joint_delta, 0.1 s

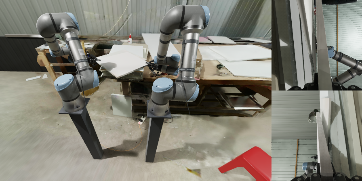R joints -94 -121 -121 -115 203 -86, 524 -231 966, 46 89 3, 1 3 -100, 17. L joints -55 -131 -92 -134 39 90, 526 259 983, -6 -100 -3, -4 -2 100, 17. Camera -571 -171 1483, 78 4 -62, 5 -100 0

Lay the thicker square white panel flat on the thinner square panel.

R500500499500500500487 L500500500500500500487
